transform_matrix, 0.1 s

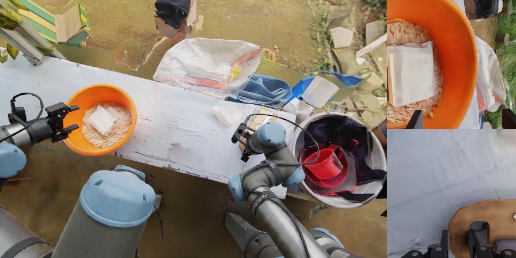R 402 -150 47, 0 0 -100, 94 -34 0, 25. L 342 532 210, 66 -33 -67, 65 -19 74, 87. Camera 220 50 923, 24 6 -97, 24 -97 0
right matrix: 0.343 0.939 0.003 0.402 0.939 -0.343 0.000 -0.150 0.001 0.003 -1.000 0.047; gripper: 0.025
left matrix: 0.374 0.647 0.665 0.342 0.923 -0.191 -0.334 0.532 -0.089 0.738 -0.669 0.210; gripper: 0.087

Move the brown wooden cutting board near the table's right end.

right matrix: 0.259 0.966 0.003 0.389 0.966 -0.259 0.001 -0.182 0.001 0.002 -1.000 0.043; gripper: 0.000
